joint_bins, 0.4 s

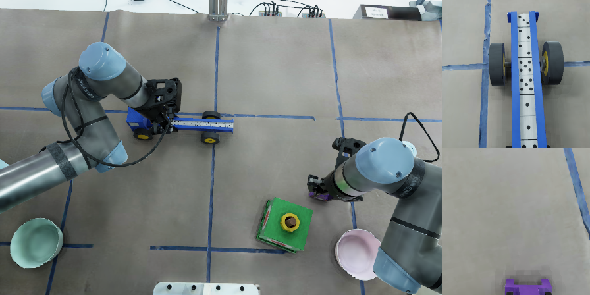R joints 29 -81 109 -77 109 84, 350 -303 43, 0 0 -100, -28 -96 0, 35. L joints -41 -131 -68 -132 -126 20, 549 115 42, 0 -35 -94, -100 1 -1, 33. Camera 195 -22 807, 35 0 -94, 2 -100 1

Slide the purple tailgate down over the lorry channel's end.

128 128 127 129 128 128 99 128 128 128 128 128 128 0
